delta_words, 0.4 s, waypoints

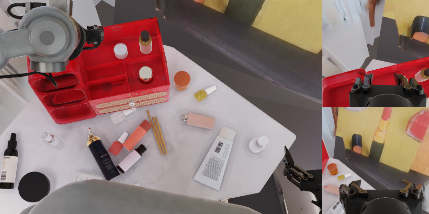R 333 867 139, -6 56 82, 100 -2 8, 89. L -175 819 407, 2 87 50, 100 0 -4, 51. Camera 1107, 0 97 26, 100 0 0

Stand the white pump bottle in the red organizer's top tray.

L left 96 up 36 away 12 tipaway 11 cw 18 tipright 2 open 1
